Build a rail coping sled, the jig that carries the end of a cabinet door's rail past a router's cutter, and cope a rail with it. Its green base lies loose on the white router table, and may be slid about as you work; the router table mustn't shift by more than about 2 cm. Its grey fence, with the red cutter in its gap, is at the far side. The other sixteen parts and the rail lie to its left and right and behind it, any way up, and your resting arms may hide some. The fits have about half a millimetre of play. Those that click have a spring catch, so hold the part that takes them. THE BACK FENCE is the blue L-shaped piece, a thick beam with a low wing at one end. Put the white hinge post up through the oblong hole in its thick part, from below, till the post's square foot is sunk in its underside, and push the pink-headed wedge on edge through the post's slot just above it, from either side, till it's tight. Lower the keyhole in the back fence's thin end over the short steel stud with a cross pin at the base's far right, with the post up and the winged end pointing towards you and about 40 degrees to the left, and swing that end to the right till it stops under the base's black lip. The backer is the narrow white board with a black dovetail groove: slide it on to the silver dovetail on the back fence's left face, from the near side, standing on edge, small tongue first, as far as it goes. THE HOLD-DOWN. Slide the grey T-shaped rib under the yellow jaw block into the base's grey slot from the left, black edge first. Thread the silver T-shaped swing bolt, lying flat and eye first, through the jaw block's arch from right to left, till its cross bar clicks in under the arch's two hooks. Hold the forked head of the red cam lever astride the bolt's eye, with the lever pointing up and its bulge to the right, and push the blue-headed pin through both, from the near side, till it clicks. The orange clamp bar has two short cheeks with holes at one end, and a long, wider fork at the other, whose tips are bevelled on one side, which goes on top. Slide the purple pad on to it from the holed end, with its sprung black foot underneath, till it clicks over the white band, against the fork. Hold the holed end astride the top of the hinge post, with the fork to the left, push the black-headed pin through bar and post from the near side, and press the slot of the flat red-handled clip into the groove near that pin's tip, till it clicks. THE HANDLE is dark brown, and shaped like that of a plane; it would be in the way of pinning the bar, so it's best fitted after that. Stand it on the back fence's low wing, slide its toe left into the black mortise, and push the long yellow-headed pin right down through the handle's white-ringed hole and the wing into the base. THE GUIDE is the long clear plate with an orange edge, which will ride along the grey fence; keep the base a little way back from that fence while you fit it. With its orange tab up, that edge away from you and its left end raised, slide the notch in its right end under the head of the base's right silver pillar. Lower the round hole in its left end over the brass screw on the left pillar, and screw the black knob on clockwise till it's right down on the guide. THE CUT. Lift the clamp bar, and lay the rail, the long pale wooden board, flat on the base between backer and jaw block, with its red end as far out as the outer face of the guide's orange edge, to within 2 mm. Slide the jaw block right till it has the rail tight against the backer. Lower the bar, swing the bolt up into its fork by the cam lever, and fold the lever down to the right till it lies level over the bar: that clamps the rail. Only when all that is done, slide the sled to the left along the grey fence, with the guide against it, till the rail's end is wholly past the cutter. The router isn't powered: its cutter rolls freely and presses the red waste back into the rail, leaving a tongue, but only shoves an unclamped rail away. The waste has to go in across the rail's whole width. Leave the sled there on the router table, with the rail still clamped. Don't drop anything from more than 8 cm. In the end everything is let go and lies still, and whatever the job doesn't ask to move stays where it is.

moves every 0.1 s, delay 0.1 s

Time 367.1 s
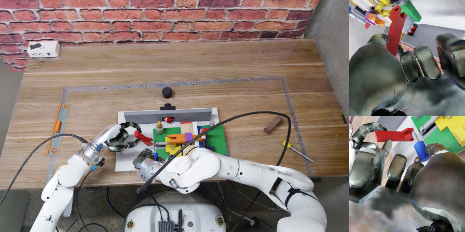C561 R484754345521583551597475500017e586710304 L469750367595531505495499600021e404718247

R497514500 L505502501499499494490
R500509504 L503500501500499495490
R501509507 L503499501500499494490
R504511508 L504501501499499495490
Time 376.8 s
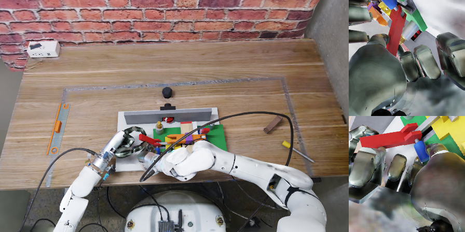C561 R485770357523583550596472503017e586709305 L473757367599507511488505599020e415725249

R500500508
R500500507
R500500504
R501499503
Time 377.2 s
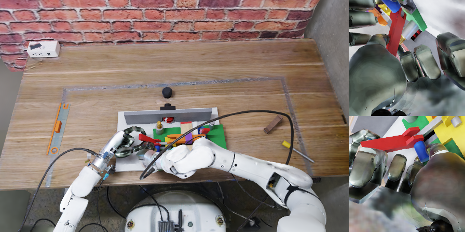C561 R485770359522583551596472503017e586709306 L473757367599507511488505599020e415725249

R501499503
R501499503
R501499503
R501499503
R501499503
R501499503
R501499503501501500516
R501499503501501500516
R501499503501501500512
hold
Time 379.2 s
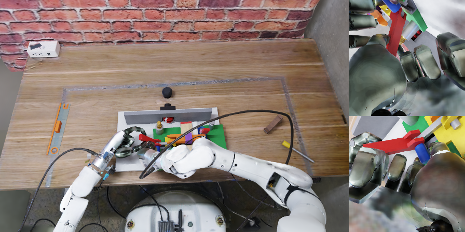C561 R485768359523583551596472501026e586709306 L473757367599507511489505599020e415725249

R494483491
R494483491
R494483492
R510484498499502503500
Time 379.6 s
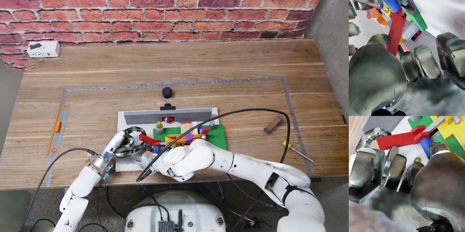C561 R483762355523583551596472501026e586708306 L473757367599507511489505599020e415725249

R526484504497504506500
R536485508496506507500
R535485507496505507500
R535485506496505507500
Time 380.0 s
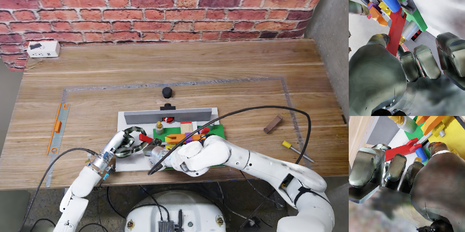C561 R493757356519587545598480498026e595705303 L473757367599507511489505599020e415725249

R535485507497506507500
R535485507497506507500
R535485506496506506500
R536485507496506506500
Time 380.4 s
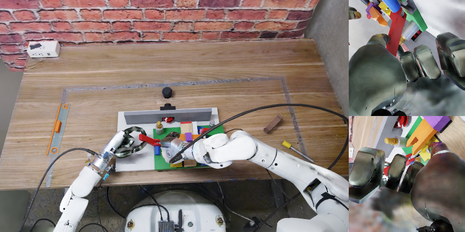C561 R506751358513592538599489491026e609698297 L473757367599507511489505599020e415725249

R536485507496505507500
R537486507496505506500
R537485508497506506500
R536485507497506506500
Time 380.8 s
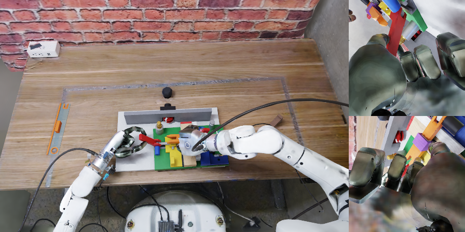C561 R520745360507595531599498485027e621688289 L473757367599507511489505599020e415725249

R537487507496506506500
R537487507496506506500
R538487508496506506500e512477478
R538487507496506506500e509481479
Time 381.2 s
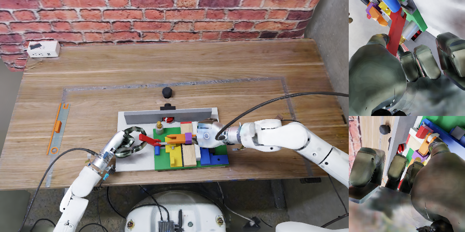C561 R533739362499597524597506477027e629676281 L473757367599507511489505599020e415725249

R538487506496506506500
R538487506496506506500
R538487507496506506500
R538488507496506505500e501498487
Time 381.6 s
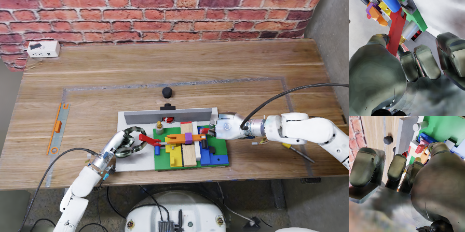C561 R547734364491598518594514470027e632666274 L473757367599507511489505599020e415725249

R537487506495506506500
R536485506496506507500
R535487506496506506500e500513494
R523492504497504504500e499522497
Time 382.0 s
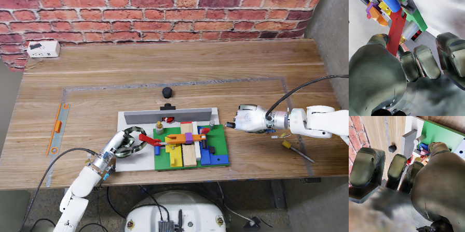C561 R561729367484598512590519461027e632665270 L473757367599507511489505599020e415725249

R517492505499503504500
R516490505499502504500
R517491504498503503500
R514494503498502502500e497518503
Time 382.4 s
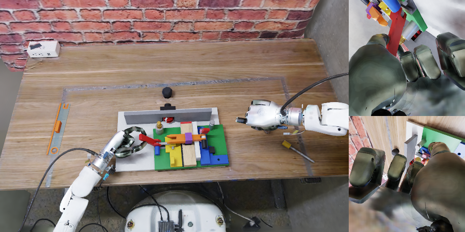C561 R568726368479597509587523457027e632670269 L473757367599507511489505599020e415725249

R512496502499501502500e496524503
R507494503500501503500
R508494503
R508495502499502501500
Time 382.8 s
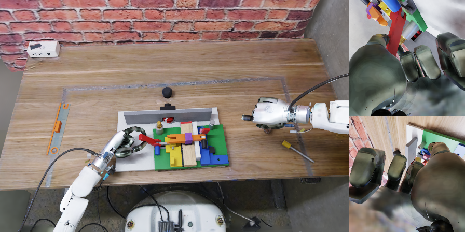C561 R572725369477597508586524455027e631675270 L473757367599507511489505599020e415725249

R508496502e498508502
R508497502499501501500e498510503
R503497502
R502498502
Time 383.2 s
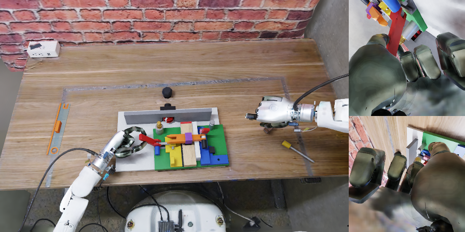C561 R575723369476597507585525453027e631677271 L473757367599507511489505599020e415725249

hold
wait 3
L504491500500499502490
L507483499500498504490
L509477497501499505490
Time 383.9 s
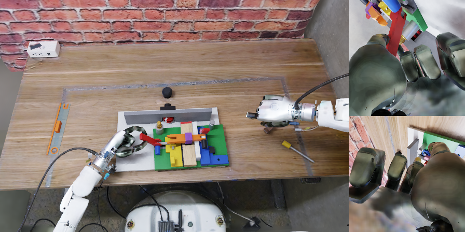C561 R575723369475597507585525453027e631677271 L474755367599509512487505599020e414724247

L510476497501499505490
L513478498501499506490
L515479498500500506490
L517479499500501506490
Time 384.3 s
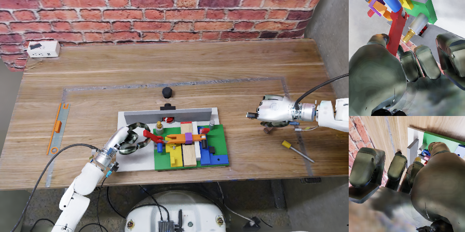C561 R575723369475597507585525453027e631677271 L478748367597517514485505599020e411722241

L518481499501501507490
L519483499501500507490
L520484499500500507490
L522486499500501505490
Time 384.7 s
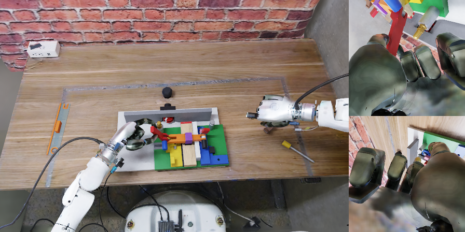C561 R575723369475597507585525453027e631677271 L485742368595527514484504599020e410721240

L523487499501501503490
L522490499501501503490
L521491499500501503490
L518492499500501503490
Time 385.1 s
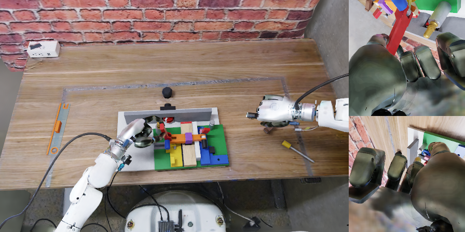C561 R575723369475597507585525453027e631677271 L492738368593534514484503599020e411722241

L512495499
L509497499
L508498500500500502490
L509498500
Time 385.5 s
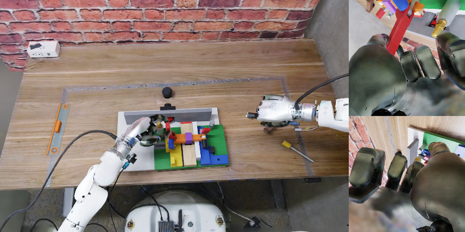C561 R575723369475597507585525453027e631677271 L496737368592536514485502599020e412723243

L510498499500501502490
L509499499
L509498500500500502490
L506498500
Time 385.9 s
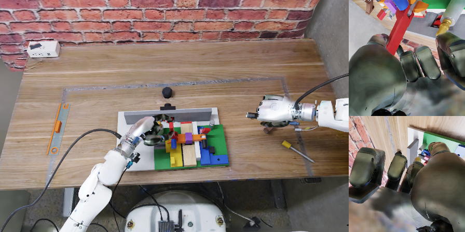C561 R575723369475597507585525453027e631677271 L499737368591539513485502599020e412723244

L503498499
hold
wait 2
L509500499500500506490
L516501499501500513490
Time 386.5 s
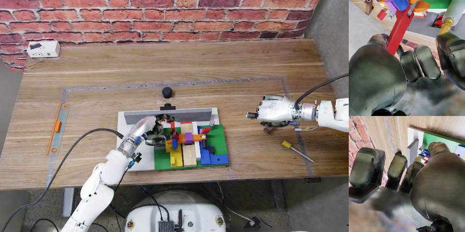C561 R575723369475597507585525453027e631677271 L501737368590541514484502599020e413723245

L522501498501501515490
L523503498500501515490
L523506498499501515490
L522508497499501514490
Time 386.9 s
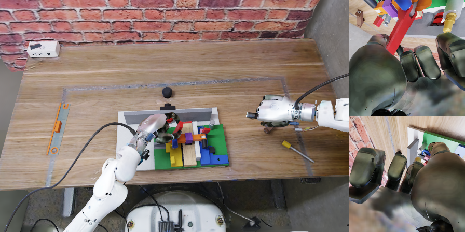C561 R575723369475597507585525453027e631677271 L507737369579560515483498599020e414724253

L515506497499501508490
L514507497499501507490
L513509497499501509490
L514510497498501509490
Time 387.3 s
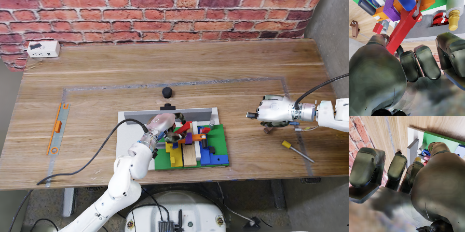C561 R575723369475597507585525453027e631677271 L511740369569571515483496598020e417724262

L510507497498501505490
L508507497499501504490
L508508497499501505490
L509509497499501506490
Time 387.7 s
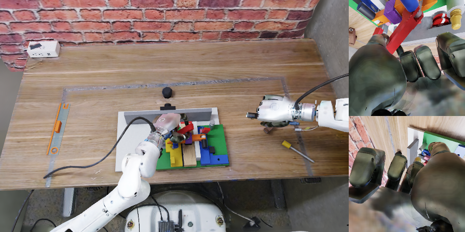C561 R575723369475597507585525453027e631677271 L514741369563577515483495598020e419724268

L508509497499501506490
L508509497499501506490
L507507497499501504490
L505505497
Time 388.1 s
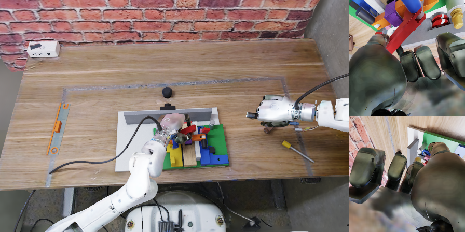C561 R575723369475597507585525453027e631677271 L516744369556581514484494598020e421724273

L503503497
L503503497
L503503497
L503503498
L502502498
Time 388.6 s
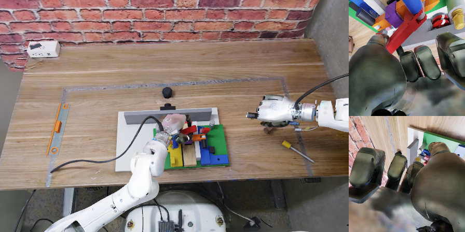C561 R575723369475597507585525453027e631677271 L516744369556582514484494599020e422724274

L502501498
L502501498
L501501498
L501501498
L501501499
L503507499500501506490
L506512499500501512490
L505510500500500508490
L504510500500500507490
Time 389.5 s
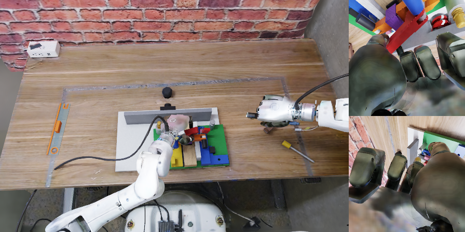C561 R575723369475597507585525453027e631677271 L518747369548587513486493599020e424723279

L502510501500500509490
L502510501500500508490
L501506501500500505490e510504499
L500505502500499504490e511505496
